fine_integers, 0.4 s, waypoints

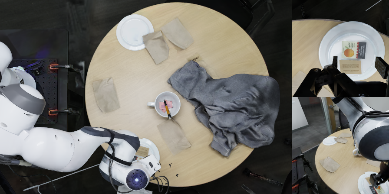R 515 -368 97, -1 0 -100, -96 30 1, 72. Camera 552 -211 1381, 0 12 -99, 100 -4 0
51507,-36792,9741,18611,-25254,-48,7183

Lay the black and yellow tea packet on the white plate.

51020,-36485,15731,18595,-25237,-40,7233
